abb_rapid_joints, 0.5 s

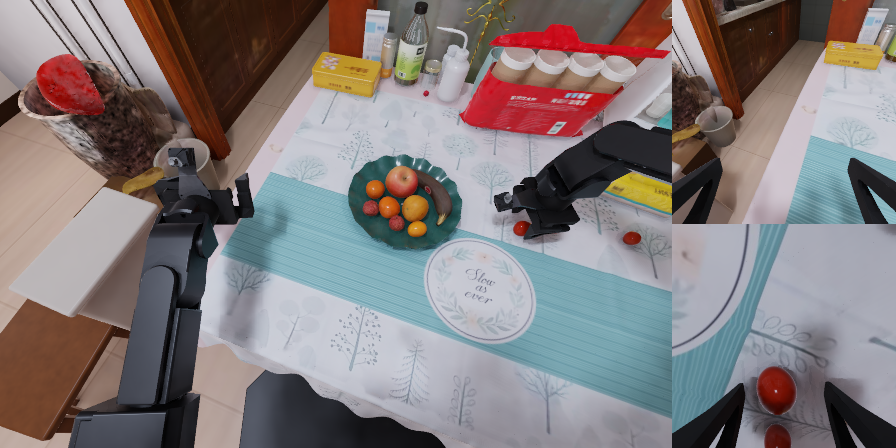R joints -57 49 84 -67 -17 60 25, 531 -372 29, 1 1 -100, 100 9 1, 61. L joints -4 -6 1 106 6 0 -32, 559 235 140, 94 0 -34, 0 -100 0, 99. Torso joints 49. Base. Camera 217 23 568, 50 0 -87, 0 -100 0
T_ROB_R: MoveAbsJ [-57.3,49.5,84.3,-66.7,-16.8,60.1,25.5], vmax, fine, tool0;
T_ROB_R: g_MoveTo 61.2;
T_ROB_L: MoveAbsJ [-3.6,-5.6,1.5,105.8,5.8,0.3,-32.2], vmax, fine, tool0;
T_ROB_L: g_MoveTo 98.9;
Set_torso [48.6];
Set_base [0.0,0.0,0.0];

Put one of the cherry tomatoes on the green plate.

T_ROB_R: MoveAbsJ [-56.6,48.9,84.7,-65.3,-15.8,59.7,24.9], vmax, fine, tool0;
T_ROB_R: g_MoveTo 36.7;
